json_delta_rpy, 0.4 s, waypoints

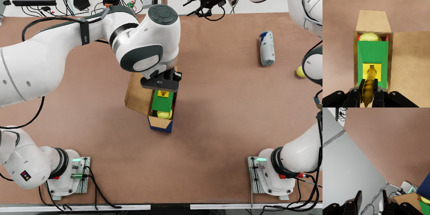R 625 -88 394, -20 90 -40, -59 -43 -69, 40. L 273 20 358, 0 0 -100, 16 99 0, 19. Camera -81 21 1039, 35 1 -94, 0 -100 -1

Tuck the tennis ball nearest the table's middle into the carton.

{"right": {"position": {"x": 25.2, "y": -3.5, "z": 10.5}, "rotation": {"roll": 5.3, "pitch": 0.3, "yaw": -2.8}}, "left": {"position": {"x": -1.0, "y": 5.7, "z": -29.6}, "rotation": {"roll": 0.2, "pitch": -0.3, "yaw": 0.2}, "grip": 0.00}}
